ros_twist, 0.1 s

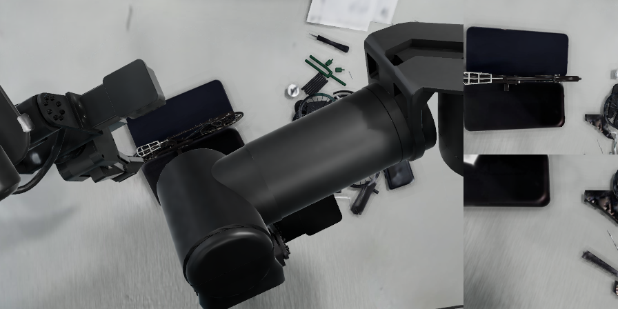R 196 49 84, 25 8 -97, -92 -30 -26, 0. L 303 162 151, 7 -32 -95, -95 -30 3, 50. Camera 162 37 878, 15 -2 -99, -11 -99 0

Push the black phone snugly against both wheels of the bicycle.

finished: true
